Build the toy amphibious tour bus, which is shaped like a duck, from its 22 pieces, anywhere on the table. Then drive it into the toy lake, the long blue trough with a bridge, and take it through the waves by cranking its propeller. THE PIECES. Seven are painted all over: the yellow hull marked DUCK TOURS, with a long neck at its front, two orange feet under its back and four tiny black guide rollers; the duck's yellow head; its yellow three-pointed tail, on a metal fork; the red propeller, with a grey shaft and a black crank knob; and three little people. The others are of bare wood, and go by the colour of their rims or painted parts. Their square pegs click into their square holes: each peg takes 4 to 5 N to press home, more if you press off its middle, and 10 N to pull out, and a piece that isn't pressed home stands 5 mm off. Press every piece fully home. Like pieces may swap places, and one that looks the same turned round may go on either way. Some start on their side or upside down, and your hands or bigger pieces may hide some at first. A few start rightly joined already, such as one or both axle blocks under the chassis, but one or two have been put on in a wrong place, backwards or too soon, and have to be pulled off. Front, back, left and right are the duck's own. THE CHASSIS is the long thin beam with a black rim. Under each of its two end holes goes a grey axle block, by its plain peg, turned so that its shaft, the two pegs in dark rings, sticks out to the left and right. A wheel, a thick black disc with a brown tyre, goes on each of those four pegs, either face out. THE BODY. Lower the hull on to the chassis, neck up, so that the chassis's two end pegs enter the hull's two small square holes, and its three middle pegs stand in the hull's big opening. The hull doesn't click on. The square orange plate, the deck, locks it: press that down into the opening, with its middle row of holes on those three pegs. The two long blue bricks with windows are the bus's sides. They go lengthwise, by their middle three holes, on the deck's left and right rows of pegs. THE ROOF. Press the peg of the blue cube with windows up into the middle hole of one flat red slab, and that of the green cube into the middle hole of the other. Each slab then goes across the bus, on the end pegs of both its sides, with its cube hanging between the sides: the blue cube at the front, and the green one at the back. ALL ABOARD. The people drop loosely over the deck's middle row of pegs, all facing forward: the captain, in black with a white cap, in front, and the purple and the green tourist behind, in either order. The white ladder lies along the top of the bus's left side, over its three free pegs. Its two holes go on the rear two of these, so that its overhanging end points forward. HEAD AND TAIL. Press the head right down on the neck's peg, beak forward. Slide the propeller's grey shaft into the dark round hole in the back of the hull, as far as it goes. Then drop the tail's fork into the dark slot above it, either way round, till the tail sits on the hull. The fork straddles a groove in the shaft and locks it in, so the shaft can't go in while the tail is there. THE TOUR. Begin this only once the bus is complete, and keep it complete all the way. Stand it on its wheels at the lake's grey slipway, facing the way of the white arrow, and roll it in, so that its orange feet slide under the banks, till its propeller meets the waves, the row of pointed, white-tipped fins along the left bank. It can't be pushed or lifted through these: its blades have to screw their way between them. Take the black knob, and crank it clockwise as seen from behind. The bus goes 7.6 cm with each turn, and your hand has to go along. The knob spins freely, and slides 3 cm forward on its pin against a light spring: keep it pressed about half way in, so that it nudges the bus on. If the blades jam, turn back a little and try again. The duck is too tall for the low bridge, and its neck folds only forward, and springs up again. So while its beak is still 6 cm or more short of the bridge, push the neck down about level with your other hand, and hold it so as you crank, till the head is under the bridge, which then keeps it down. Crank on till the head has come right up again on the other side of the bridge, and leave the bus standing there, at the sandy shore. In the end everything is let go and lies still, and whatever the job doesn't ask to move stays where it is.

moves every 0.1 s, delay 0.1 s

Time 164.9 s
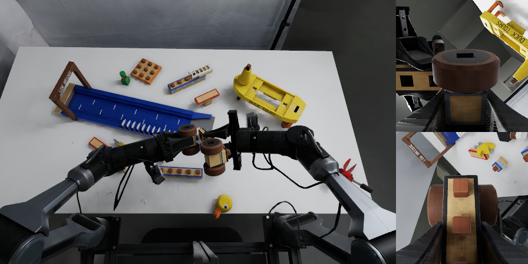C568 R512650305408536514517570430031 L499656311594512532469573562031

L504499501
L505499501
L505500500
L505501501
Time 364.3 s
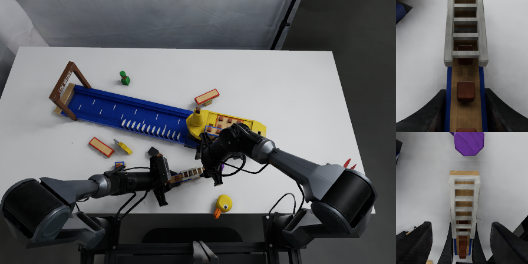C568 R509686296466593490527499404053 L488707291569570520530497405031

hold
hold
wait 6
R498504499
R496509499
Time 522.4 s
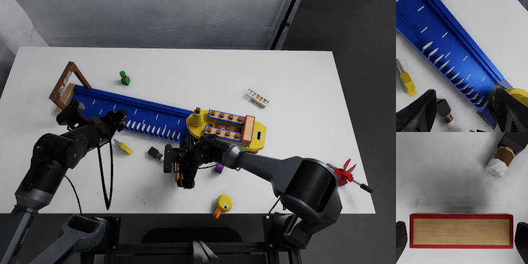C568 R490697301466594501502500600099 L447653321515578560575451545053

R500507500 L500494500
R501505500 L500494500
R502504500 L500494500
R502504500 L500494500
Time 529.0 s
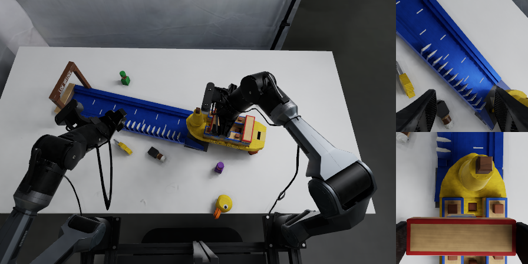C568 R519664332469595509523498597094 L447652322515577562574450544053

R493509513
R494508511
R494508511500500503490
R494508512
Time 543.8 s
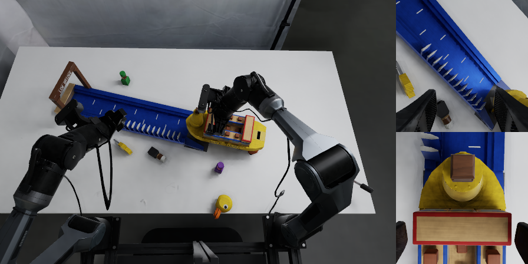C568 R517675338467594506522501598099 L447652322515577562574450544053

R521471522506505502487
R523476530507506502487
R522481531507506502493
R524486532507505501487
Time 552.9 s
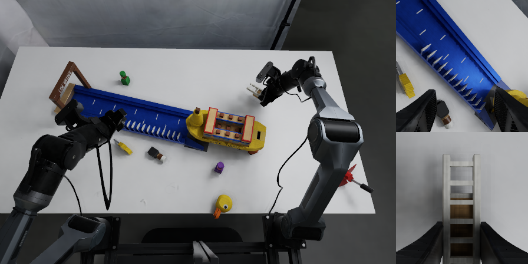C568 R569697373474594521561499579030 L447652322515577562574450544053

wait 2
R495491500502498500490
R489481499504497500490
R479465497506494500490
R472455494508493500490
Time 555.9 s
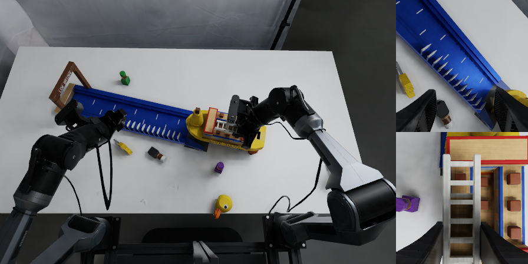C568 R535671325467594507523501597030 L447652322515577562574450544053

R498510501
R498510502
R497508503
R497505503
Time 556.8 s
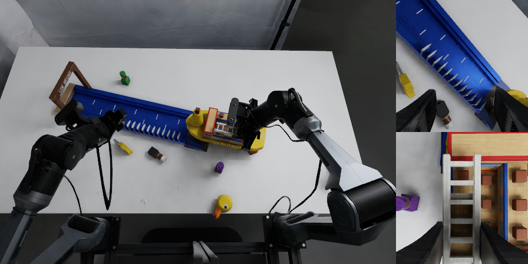C568 R535673325468594507523501597030 L447652322515577562574450544053

R497503503
R497503503
R497503503
R497503503
R498503502
R499503501
R499503500
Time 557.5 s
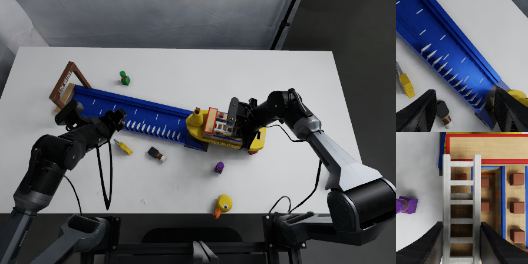C568 R535673325467594508523500597030 L447652322515577562574450544053

R500503500
R500503500
R500503500
R500502501
R500502501
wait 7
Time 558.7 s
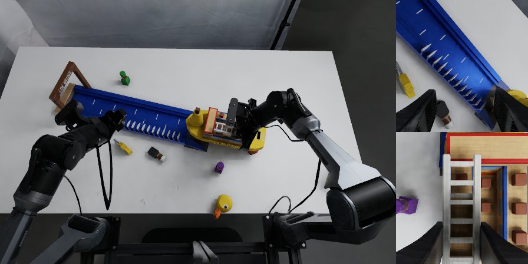C568 R535674325467594507523500597030 L447652322515577562574450544053

hold
R500499501500499500490
R500501501
R500502500
R500503500
R500504500
R501505500
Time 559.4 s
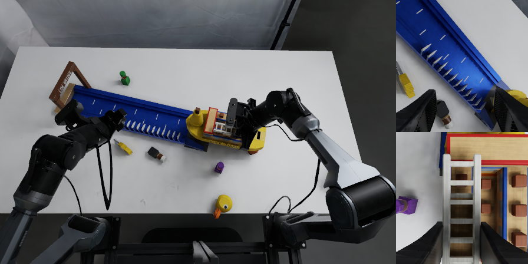C568 R534674326467594507522500598030 L447652322515577562574450544053

R501505499
R501506499
R501506499
R501506499
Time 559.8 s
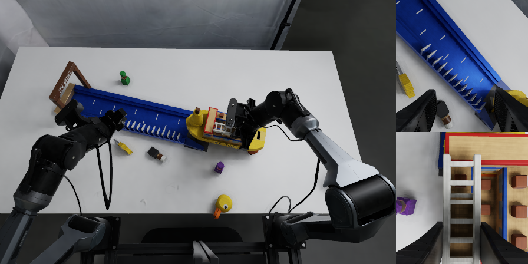C568 R534675326467594507521500598030 L447652322515577562574450544053

R502506498
R502506498
R502505499
R501505499
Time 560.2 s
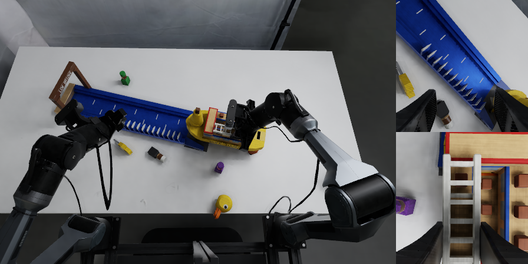C568 R534676326467594507521500598030 L447652322515577562574450544053

R502506499
R502505498
R502505498
R502505497
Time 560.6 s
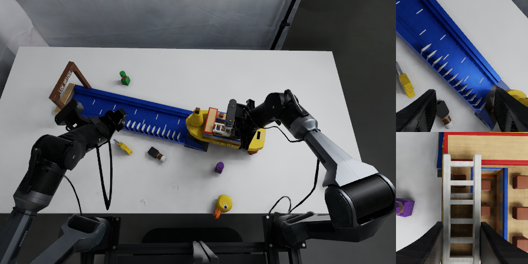C568 R534676326466594508521499598031 L447652322515577562574450544053

R502505495
R501505497
R500505498
R502505499
R504505500
R505505499
R505505498
R503505496
R501505495
R502505496
R502505498
R504509496
R505513495497500497490
R506516493496499497490
R507519492496499496490
R507519492496499496490
R508522490494498495490
R510526489493498494490
R511528487492497493490
R512531485491497493490
R514533483490497492490
R515535482490496491490
R515534482490496491490
R517537480489496490490
R519540479488495489490
R520542477486495488490
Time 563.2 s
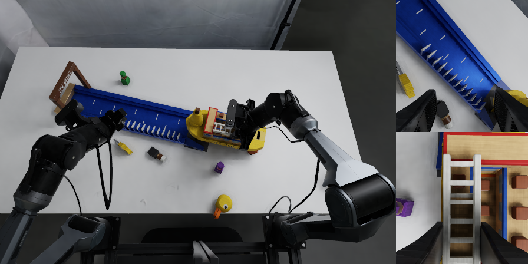C568 R534676326466594508521499598031 L447652322515577562574450544053

R520542477487495489490
R520541477487496489490
R520541478487496489490
R520541478487496489490
R518538479488497490490
R516535481489497491490
R515532483490498492490
R514529485491498493490
R512526487492499494490
R511523489493499495490
R509521490494499496490
R509520491495499496490
R509522490494499495490
R509524490493499495490
R509524490493499495490
R510525489493499495490
R510525489493499495490
R510525489493499495490
R509524489493499495490
R509524489493499495490
R507519492495500497490
R505515494496501498490
R503512495497501499490
R503509497498501500490
R503507496
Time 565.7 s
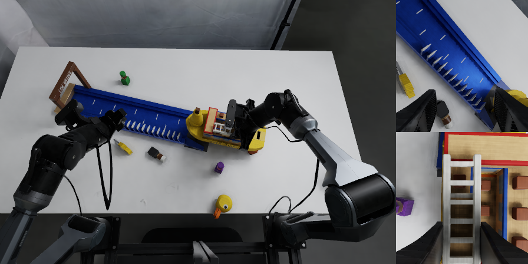C568 R534676326466594508521499598031 L447652322515577562574450544053

R503504496
R503500496
R502495495
R502491495
R502487496
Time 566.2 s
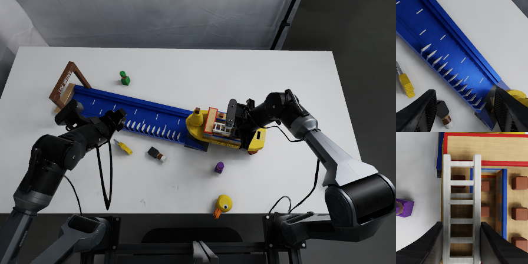C568 R534676326465594508521499598031 L447652322515577562574450544053

R503488496
R503489497
R503492497
R503494497
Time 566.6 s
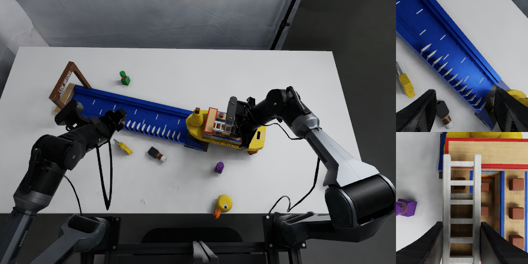C568 R534673326466594507521500598031 L447652322515577562574450544053

R503495496
R503495496
R502496497
R502497498
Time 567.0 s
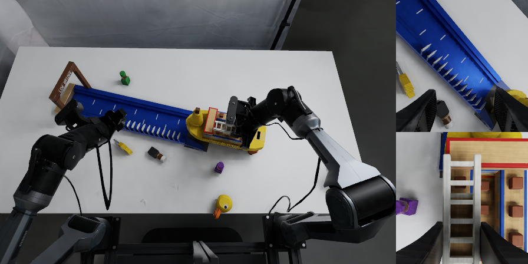C568 R534672326466594507521501598031 L447652322515577562574450544053

R502498498
R502498498
R502498498
R502498498
R502498498
R501498499
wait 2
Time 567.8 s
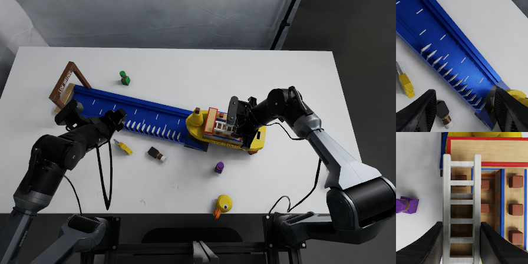C568 R535672326466594507521500598031 L447652322515577562574450544053

hold
R500501499501501500490
R500502499
R500505499
R500509499
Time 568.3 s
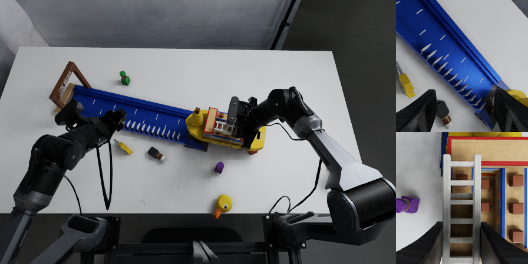C568 R535672325467594507522500598031 L447652322515577562574450544053

R499509501
R499507502
R499507502
R499508501
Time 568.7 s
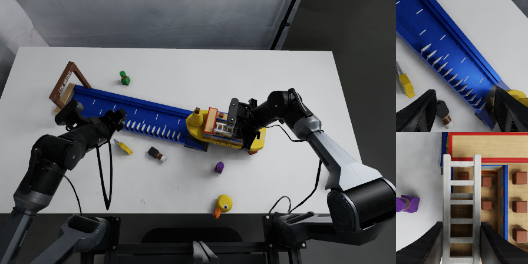C568 R535673325467594507522501597031 L447652322515577562574450544053

R499508501
R499508502
R499508502
R499508502
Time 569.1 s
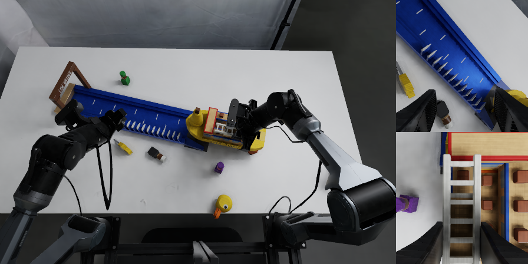C568 R535674325467594507523500597031 L447652322515577562574450544053

R499509501
R498509502
R498510502
R498509502
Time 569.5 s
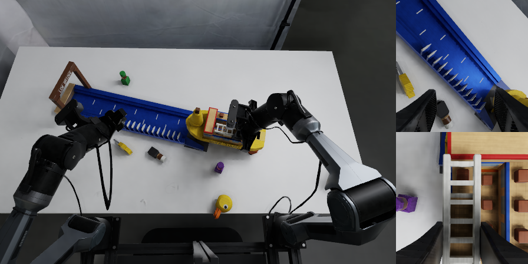C568 R535675325467594508522500597031 L447652322515577562574450544053

R498509501
R498510501
R498510501
R498510501
R498510499
R498510497
R496510499
R494510501
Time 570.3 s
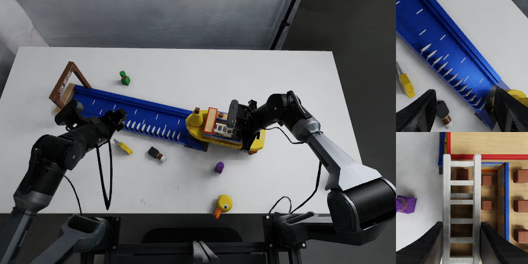C568 R535675325467594509523499597031 L447652322515577562574450544053

R497510503
R501510505
R505510502
R506510499
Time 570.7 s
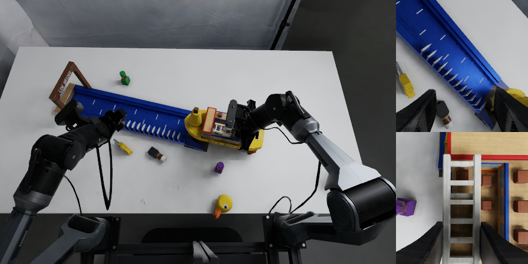C568 R534675325466594509522499597031 L447652322515577562574450544053

R503510497
R500510495
R501510497
R502511500
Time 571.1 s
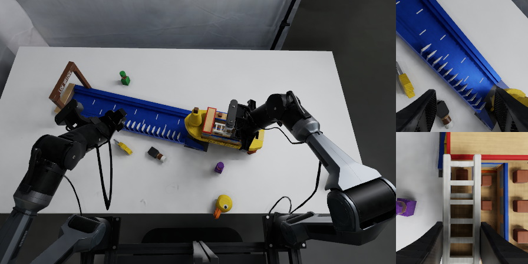C568 R534675325466593509522499597031 L447652322515577562574450544053

R504514499
R505518497497499498490
R505521496496499497490
R506524494495498496490
R506524494495498496490
R507527493494498496490
R509530491493498495490
R510533489492497494490
R512536487490497493490
R513538486490496492490
R514539485489496492490
R515539484489496492490
R516542483488495491490
R518544481487495490490
R519547479486495489490
R519546480487495489490
R519546480487495489490
R519546480487495490490
R519546481487495490490
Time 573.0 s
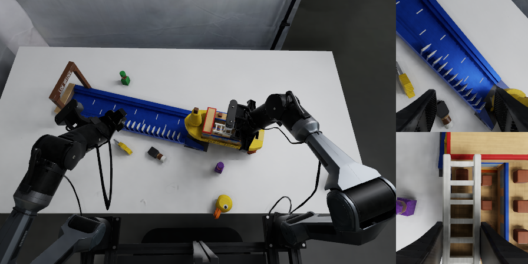C568 R534675325466594509522499598031 L447652322515577562574450544053

R517543482488496491490
R516539484489496492490
R514536486490496493490
R513534487491497494490
R511531489493497494490
R510528491494498495490
R508525493494498496490
R508525493494498496490
R509527492494498496490
R509528491493498496490
R509529491493498496490
R509529492493498495490
R509529492493498495490
R509529492493498496490
R509529491493498495490
R509529491493498495490
R506524493495499497490
R504520496496499498490
R503517497497500499490
R501514499498500500490
R501511499
R501509499
R500504499
R499499499
R498494500498500500490
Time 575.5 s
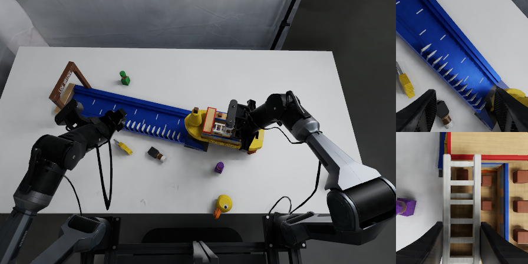C568 R534675325466594509522499598031 L447652322515577562574450544053

R498491500
R498492500
R498494500
R499497500
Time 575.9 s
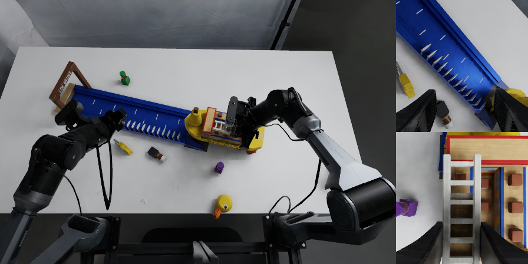C568 R534672326466594508522500597031 L447652322515577562574450544053

hold
hold
hold
hold
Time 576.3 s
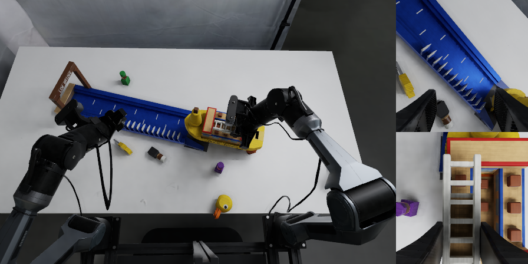C568 R534671326466594508522500598031 L447652322515577562574450544053

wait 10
R499502500
R498504500500499500490
R499508500
R499510500
R500510500
R499508501
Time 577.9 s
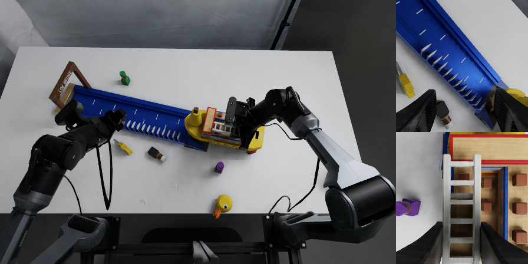C568 R534673325466594506522501598031 L447652322515577562574450544053

R499506502
R499506502
R499506501
R499506501
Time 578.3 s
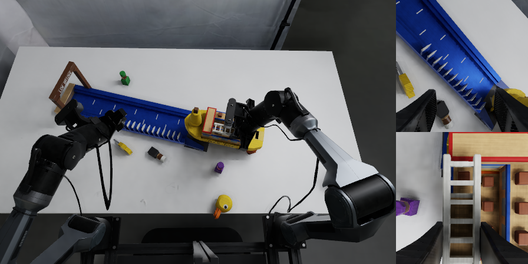C568 R534675325467594506522501598031 L447652322515577562574450544053

R499505502
R499505502
R499506501
R499507501
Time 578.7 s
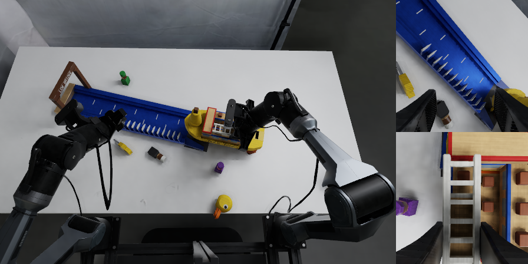C568 R534675325467594506521501598031 L447652322515577562574450544053

R499507501
R499506501
R499506501
R500507500
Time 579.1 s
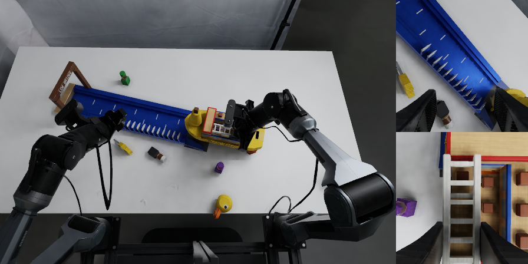C568 R534676326467594507521501598031 L447652322515577562574450544053

R500506500
R499504500
R499503497
R499502495
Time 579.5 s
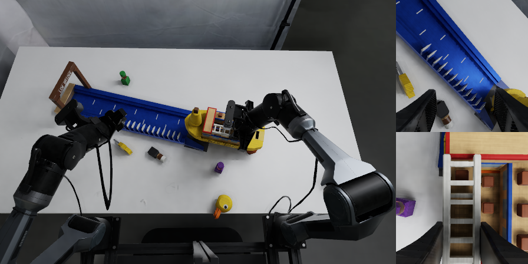C568 R534677326467594507521500598031 L447652322515577562574450544053

R497502497
R495502500
R497502502
R500502504
R503501501
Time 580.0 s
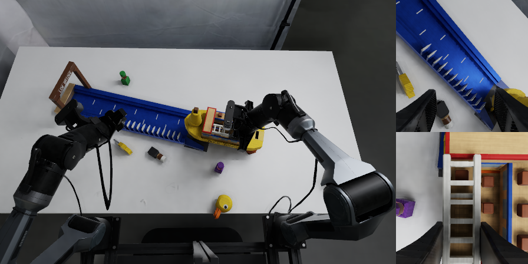C568 R533678326467594507521500598031 L447652322515577562574450544053

R504501498
R501502496
R498502494
R499502497
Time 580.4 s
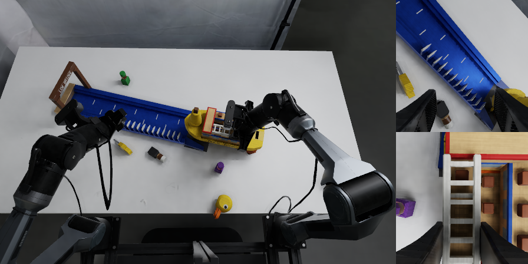C568 R534678326467594507521500598031 L447652322515577562574450544053

R500502500
R501505498499500500490
R503509497498499499490
R504512496497499499490
R505515494496499498490
R504515494496499498490
R506518492495498497490
R507522491494498496490
R509524489493497495490
R510526488493497495490
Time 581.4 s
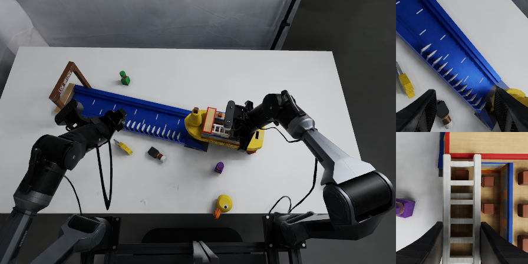C568 R533678326467594507521501598031 L447652322515577562574450544053

R511528486492497494490
R512530485491496493490
R513530484491496493490
R514532482490496492490
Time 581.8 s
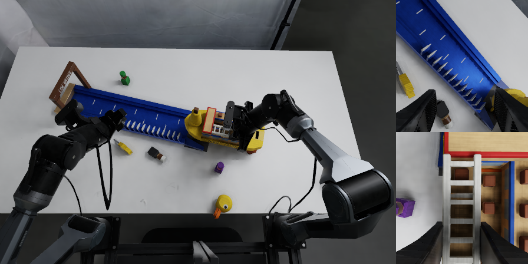C568 R534679326467594506521501598031 L447652322515577562574450544053

R516533480489495491490
R518534480489495491490
R517534480489495491490
R517533481489495491490
R517533481489495491490
R517533480489495492490
R515530482491496493490
R513527484492496493490
R512524486493496494490
R510521488494497495490
R509518490495497496490
R508517491495498497490
R506516491496498497490
R506516492496498498490
R506516492496498497490
R506516492496498497490
R506516491496498497490
R507516492496498497490
R507516492496498497490
R506516491496498497490
R506516491496498497490
R506516492496498497490
R504512494497499499490
R502507496499500500490
R500503497500500501490
R499501498501500502490
R500501498500500502524
R500502498500500502524
R500502498500500502519
hold
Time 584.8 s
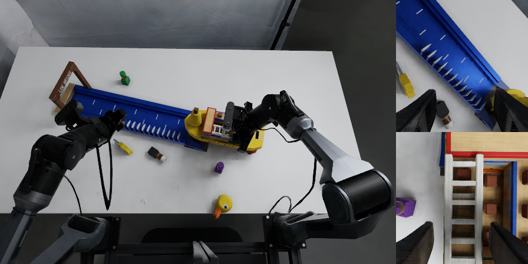C568 R533679325467594505520502598051 L447652322515577562574450544053

hold
hold
hold
R502494501
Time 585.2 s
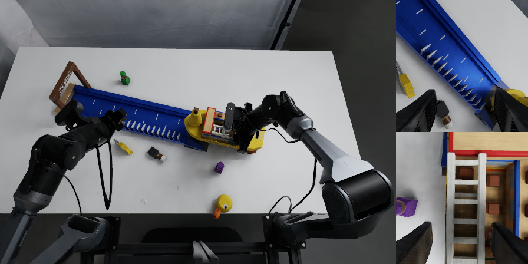C568 R533680325466594505520502598053 L447652322515577562574450544053

R504487501
R507477500
R509470499
R508464499503501501500
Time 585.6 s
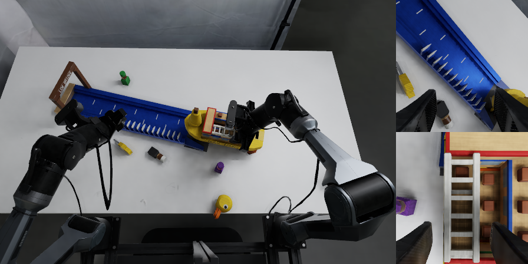C568 R535676325465594506521501598053 L447652322515577562574450544053

R506461500505501501500
R495461500510503504500
R486462499514504507500
R478473491514506510492
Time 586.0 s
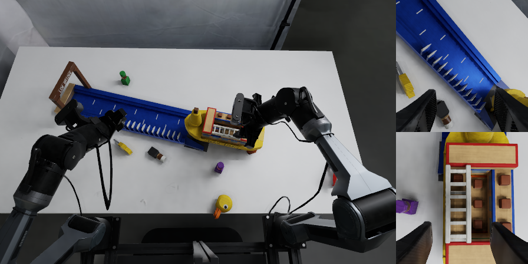C568 R535664325462592514522495597053 L447652322515577562574450544053

R472484484513508513492
R476503476507509512493
R482515473502509510500
R488519476500508508500
